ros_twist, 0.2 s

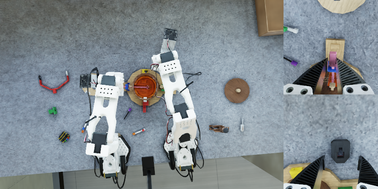R 246 -86 24, 0 -2 -100, -22 -97 2, 39. L 206 68 46, -2 -2 -100, 99 -12 -2, 8. Camera 156 -9 696, 1 1 -100, -10 -100 -1

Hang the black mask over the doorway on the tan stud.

right_twist: {linear: {x: 0.000, y: 0.000, z: 0.000}, angular: {x: 0.00, y: 0.00, z: 0.00}}
right_gripper: {position: 0.040}
left_twist: {linear: {x: 0.003, y: 0.003, z: 0.006}, angular: {x: 0.00, y: 0.00, z: -0.03}}
left_gripper: {position: 0.000}
